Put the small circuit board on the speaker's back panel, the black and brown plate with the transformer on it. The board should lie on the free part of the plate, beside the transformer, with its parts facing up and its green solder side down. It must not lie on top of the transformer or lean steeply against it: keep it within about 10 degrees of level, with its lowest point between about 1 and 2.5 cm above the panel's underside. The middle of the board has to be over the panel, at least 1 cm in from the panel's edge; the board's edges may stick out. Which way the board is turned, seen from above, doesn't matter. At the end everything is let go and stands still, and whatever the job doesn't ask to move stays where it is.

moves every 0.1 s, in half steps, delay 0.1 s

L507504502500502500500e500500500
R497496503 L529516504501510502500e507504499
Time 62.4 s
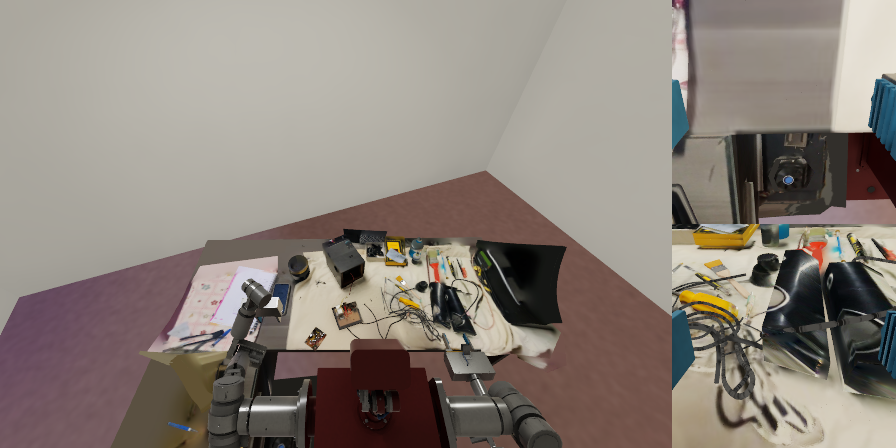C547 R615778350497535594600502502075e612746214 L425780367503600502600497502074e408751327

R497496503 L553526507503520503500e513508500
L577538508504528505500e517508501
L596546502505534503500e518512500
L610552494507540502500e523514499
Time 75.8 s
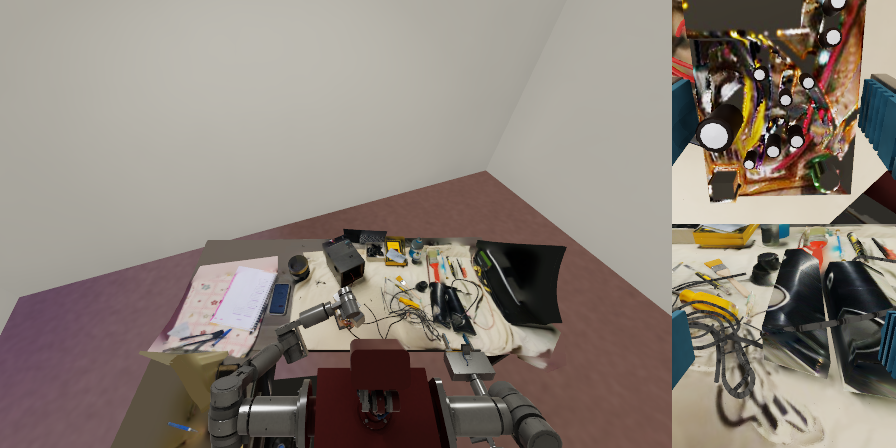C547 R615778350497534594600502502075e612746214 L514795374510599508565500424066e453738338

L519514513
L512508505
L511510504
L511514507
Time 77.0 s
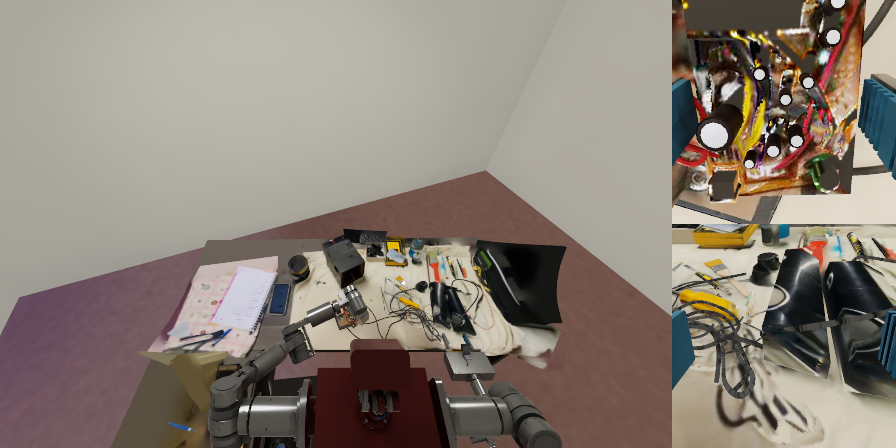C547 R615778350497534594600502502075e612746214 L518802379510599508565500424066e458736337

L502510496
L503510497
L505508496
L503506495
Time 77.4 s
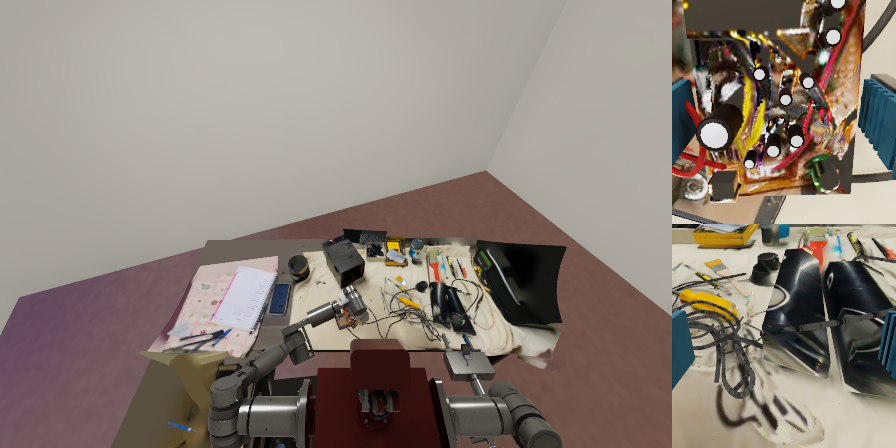C547 R615778350497534594600502502075e612746214 L518803379510599508565500424066e458736337

L502506496
L502508496
L503506497
L502506496
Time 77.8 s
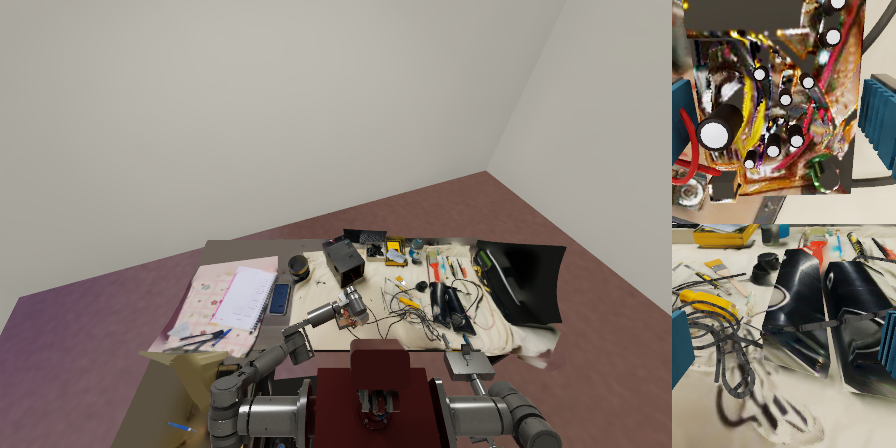C547 R615778350497534594600502502075e612746214 L518804379510599508565500424066e458737336

L503506495
L505506496
L503506497
L502506496
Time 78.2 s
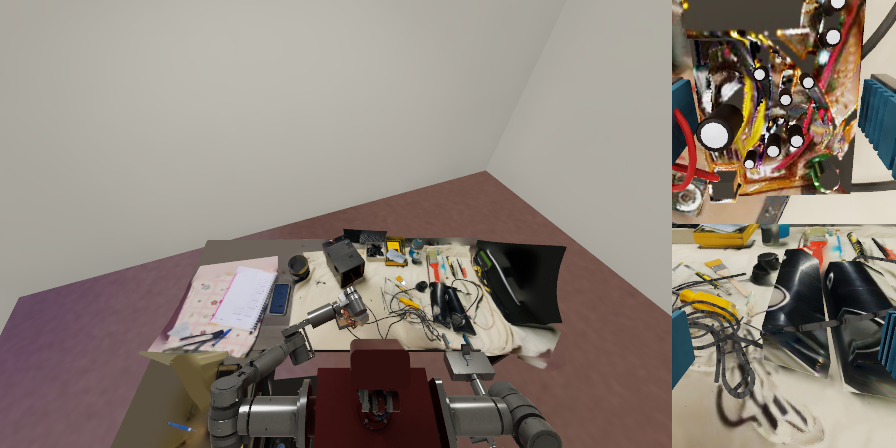C547 R615778350497534594600502502075e612746214 L518805379510599508565500424066e458737336

L502506496
L502508496
L502508496
L503504495
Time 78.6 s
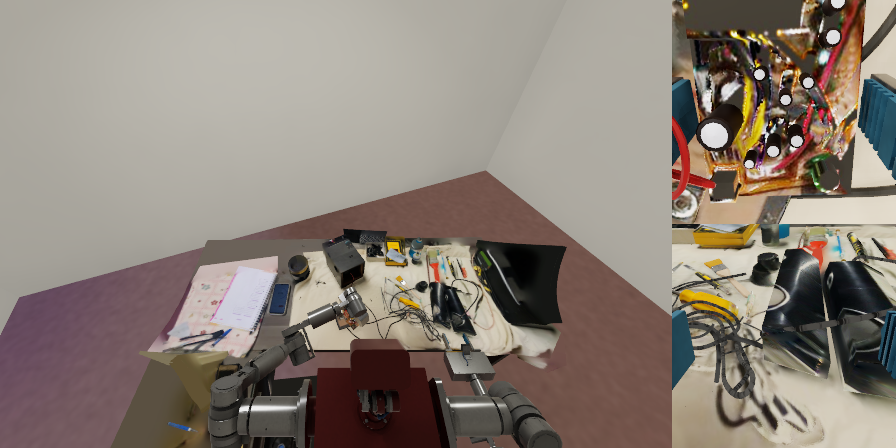C547 R615778350497534594600502502075e612746214 L518806379510599508565500424066e458737336

L505502496
L503502495
L502502496
L502504496
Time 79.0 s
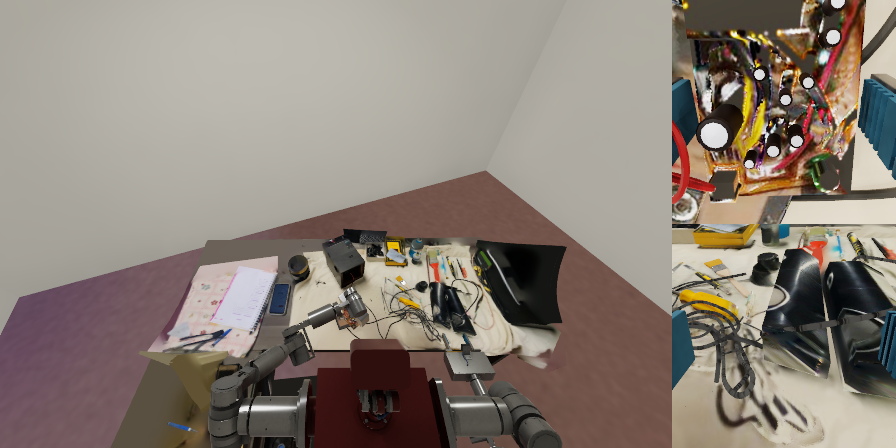C547 R615778350497534594600502502075e612746214 L519806379510599509565500424066e458737336

L502502496
L502502496
L502502496
L502502496
L502502496
L503502495
L503502495
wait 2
L500502497499500498514
L500502497499500498509
L502502499500500500505
hold
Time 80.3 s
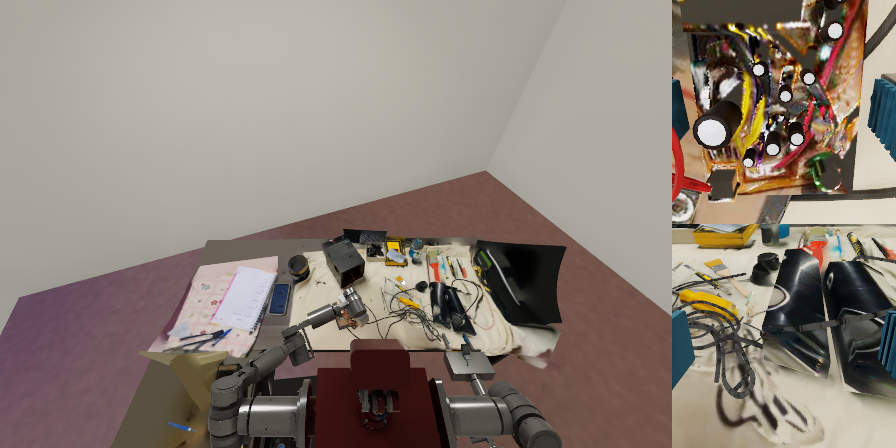C547 R615778350497534594600502502075e612746214 L518807379510599508565499424074e458737336

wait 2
L502488499
L500476500
L500472500
L500472500
